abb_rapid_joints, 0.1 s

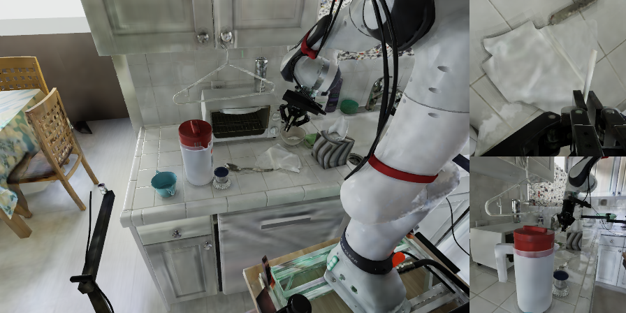R joints 2 2 -13 -135 25 141 14, 518 -58 379, 12 23 -97, 68 69 25, 4. Camera -216 437 925, 73 -26 -63, -34 -94 0
MoveAbsJ [2.4,2.4,-13.3,-135.3,24.7,140.5,14.2], vmax, fine, tool0;
g_MoveTo 3.8;

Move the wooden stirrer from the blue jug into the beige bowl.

MoveAbsJ [0.5,12.3,-14.5,-125.2,27.5,135.7,19.0], vmax, fine, tool0;
g_MoveTo 0.0;
